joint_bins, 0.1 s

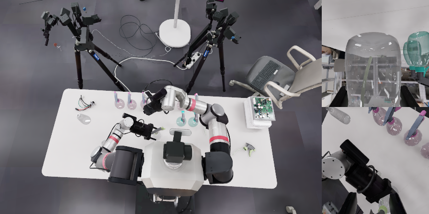R joints -88 -25 48 -96 -75 83 -44, 313 143 378, -3 50 -87, 59 -70 -41, 42. L joints -14 39 -20 -95 96 71 8, 203 98 158, -17 -84 -52, 98 -20 1, 65. Camera -6 52 1386, 32 2 -95, 5 -100 0

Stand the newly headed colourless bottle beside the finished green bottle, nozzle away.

139 126 116 131 133 128 147 123 128 128 128 128 128 128 128 71
